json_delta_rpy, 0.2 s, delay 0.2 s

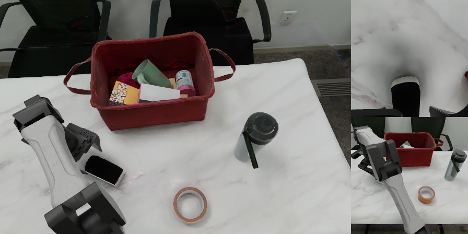R 379 238 65, 2 -3 -100, 91 -42 3, 73. Camera 148 -12 765, 47 1 -88, 0 -100 -1

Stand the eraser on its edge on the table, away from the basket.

{"arm": {"position": {"x": 2.3, "y": 2.6, "z": -8.3}, "rotation": {"roll": 0.0, "pitch": 0.2, "yaw": -0.1}}}
